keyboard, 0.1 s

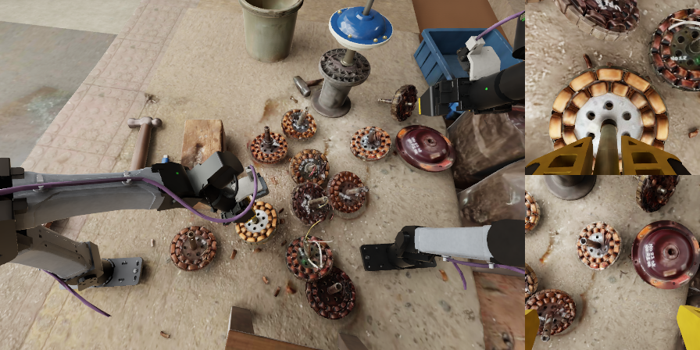R 419 396 380, -2 88 48, 100 -2 8, 93. L -18 610 208, 62 78 -1, 31 -26 -91, 15. Camera 716, 2 89 46, 100 -2 0

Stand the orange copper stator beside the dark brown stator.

L> a6 r7 w1 q1 j1 x15
